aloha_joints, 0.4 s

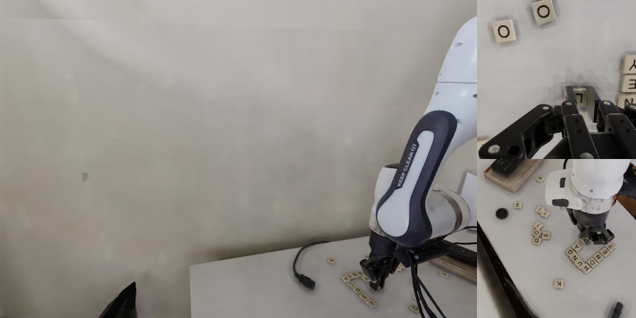R joints -4 42 0 -135 -1 177 -1, 450 -21 18, -2 1 -100, 1 100 1, 18. Camera 113 523 545, 89 -34 -30, -36 -93 0
[-0.066, 0.736, 0.008, -2.363, -0.019, 3.083, -0.015, 0.20]

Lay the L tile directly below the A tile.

[-0.045, 0.749, -0.005, -2.350, -0.026, 3.104, -0.014, 0.00]
